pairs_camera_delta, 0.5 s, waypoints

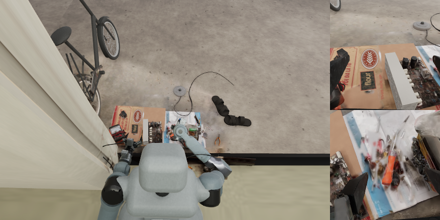R 108 159 1412, 3 7 100, 92 38 -5, 78. L -224 180 1283, 15 -66 74, 99 15 -7, 101. Camera 1451, 3 -54 -84

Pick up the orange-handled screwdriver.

R: position x=-22 y=+11 z=+77 rotation rx=-3.2 ry=+9.0 rz=+8.6 grip=-8
